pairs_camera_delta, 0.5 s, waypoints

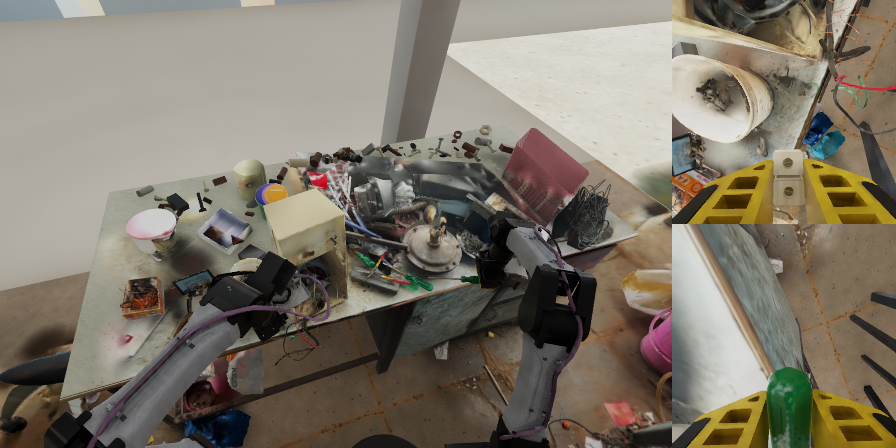R 444 169 955, 4 63 78, -6 78 -63, 22. L -152 202 716, -6 31 95, 58 79 -22, 16. Camera 856, 2 -67 -74

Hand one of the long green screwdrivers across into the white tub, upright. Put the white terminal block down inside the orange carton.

R: position x=-63 y=-11 z=-57 rotation rx=+2.0 ry=-10.5 rz=+3.6 grip=-13 | L: position x=-76 y=-23 z=+0 rotation rx=-1.8 ry=+1.6 rz=+4.0 grip=-16
